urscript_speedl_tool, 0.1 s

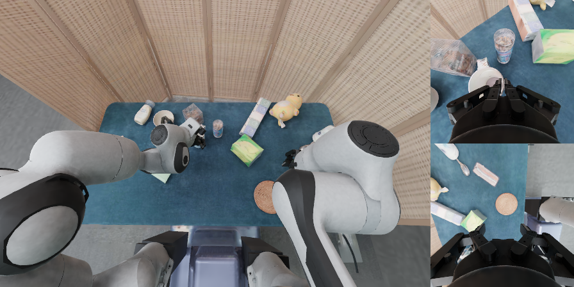R 233 553 105, 0 100 0, -4 0 -100, 85. L -80 772 346, 34 88 34, 71 0 -70, 8. Camera 869, -1 92 39, 100 1 0

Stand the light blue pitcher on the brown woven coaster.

speedl(in_tool([-0.061, -0.067, 0.020, -0.03, -0.17, -0.20]), a=5) # right
rq_move(21) # right
speedl(in_tool([0.058, 0.008, -0.121, 0.01, 0.03, 0.00]), a=5) # left
rq_move(255) # left
